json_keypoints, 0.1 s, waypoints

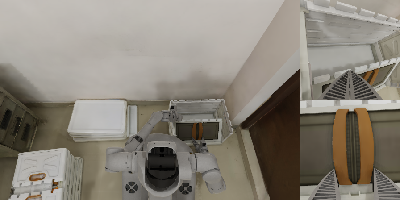R 380 -378 88, 81 3 -59, 3 -100 0, 84. L 505 -216 274, 32 -51 -80, -16 -86 48, 0. Camera -176 36 1725, 51 2 -86, 2 -100 -2
{"right": {"points": [283.4, -381.9, 158.7, 378.6, -326.3, 88.2, 382.2, -430.2, 87.8]}, "left": {"points": [466.1, -155.0, 369.5, 503.5, -224.3, 278.3, 506.6, -207.1, 268.7]}}

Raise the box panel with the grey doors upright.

{"right": {"points": [277.9, -384.8, 154.6, 377.2, -349.6, 88.8, 379.4, -413.5, 89.0]}, "left": {"points": [469.5, -157.8, 366.0, 506.8, -227.2, 275.0, 510.0, -210.0, 265.3]}}
